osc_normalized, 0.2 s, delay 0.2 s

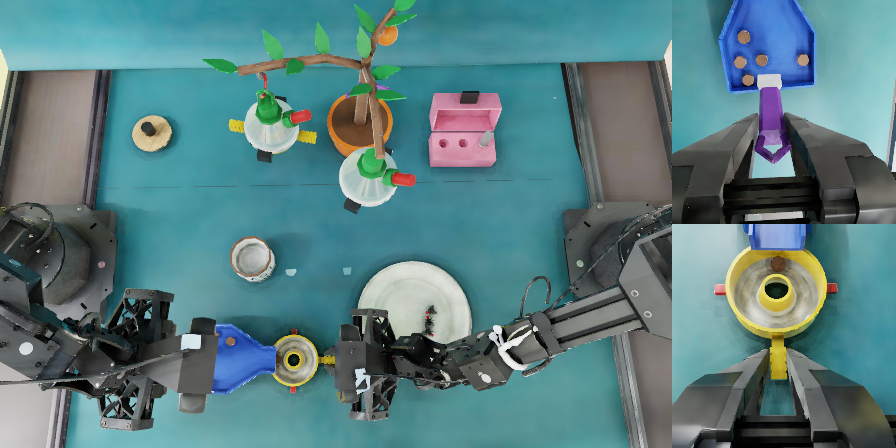R -148 17 24, 3 72 -69, 100 -3 2, 12. L -141 222 151, -2 -18 -98, -100 8 1, 17. Camera -138 11 796, 26 0 -97, -1 -100 0

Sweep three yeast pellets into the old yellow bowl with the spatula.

[0.000, 0.000, 0.000, 0.000, 0.000, 0.000, 1.00, 0.001, -0.001, 0.007, 0.000, 0.000, 0.000, 1.00]
